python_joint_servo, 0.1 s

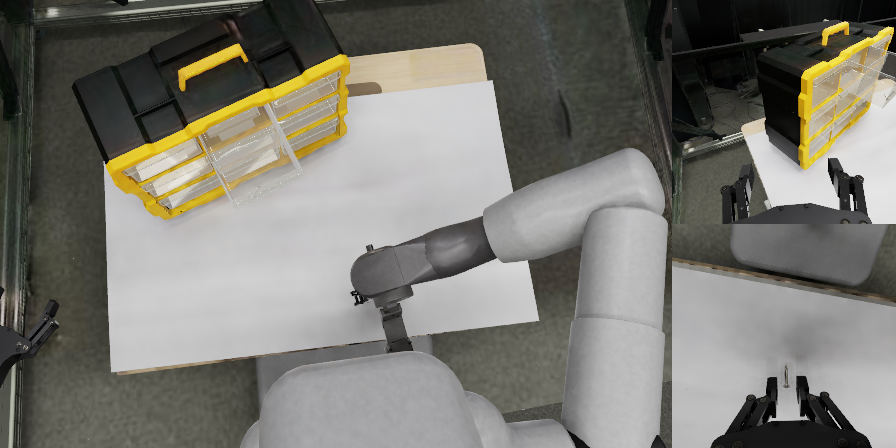R joints 85 19 -128 -109 -25 -3 54, 243 -56 26, 0 0 -100, -23 97 0, 18. L joints 63 22 -70 -122 -52 14 -57, 257 437 321, 90 -35 -26, -36 -93 1, 72. Camera 131 27 1132, 22 -2 -97, -11 -99 0
right.servo_j([1.477, 0.338, -2.226, -1.905, -0.434, -0.056, 0.944])
right.gripper.move(0.018)
left.servo_j([1.101, 0.380, -1.217, -2.122, -0.909, 0.253, -0.996])
left.gripper.move(0.072)

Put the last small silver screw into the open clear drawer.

right.servo_j([1.431, 0.343, -2.213, -1.881, -0.469, -0.064, 0.954])
